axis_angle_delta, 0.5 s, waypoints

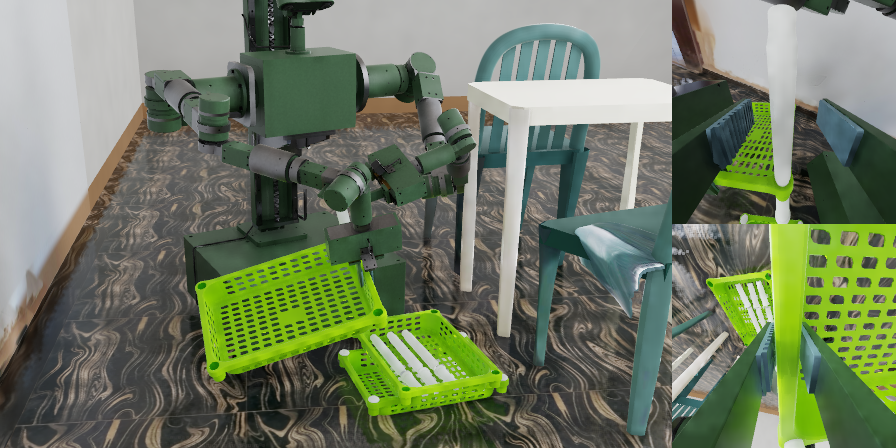R 577 -117 422, -27 24 -93, -29 -94 -16, 19. L 503 -121 592, -20 -93 -31, -95 11 29, 59. Camera 1907 -905 1111, -83 44 -34, 47 88 0

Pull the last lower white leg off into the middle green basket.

right position: 0.0 -0.1 0.2; rotation: 0.58 -0.68 0.46 0.2; gripper: 0.0
left position: 0.0 -3.3 0.8; rotation: -0.19 0.50 0.84 0.7; gripper: 4.5
